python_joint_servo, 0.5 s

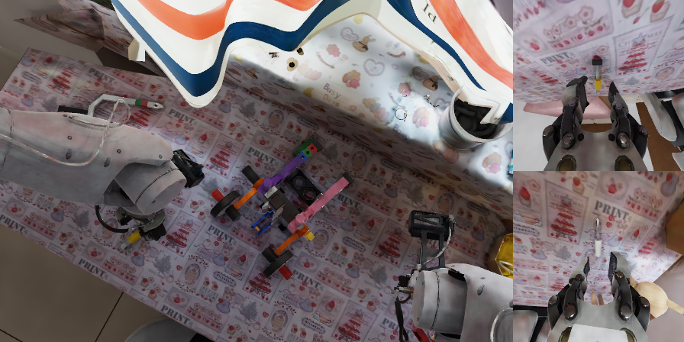R joints 24 -76 -70 -103 60 26 3, 367 -189 30, 20 -2 -98, 33 -94 9, 35. L joints 2 -36 37 -107 -8 30 -54, 225 292 31, -24 9 -97, -34 -94 0, 35. Camera 202 52 1030, 20 11 -97, 46 -89 0
right.servo_j([0.417, -1.329, -1.225, -1.801, 1.040, 0.448, 0.059])
right.gripper.move(0.035)
left.servo_j([0.034, -0.622, 0.641, -1.875, -0.146, 0.521, -0.936])
left.gripper.move(0.035)

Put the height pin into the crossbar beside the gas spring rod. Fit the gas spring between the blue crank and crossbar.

right.servo_j([0.381, -1.339, -1.226, -1.768, 1.035, 0.441, 0.055])
left.servo_j([0.061, -0.633, 0.645, -1.854, -0.143, 0.515, -0.913])
left.gripper.move(0.036)
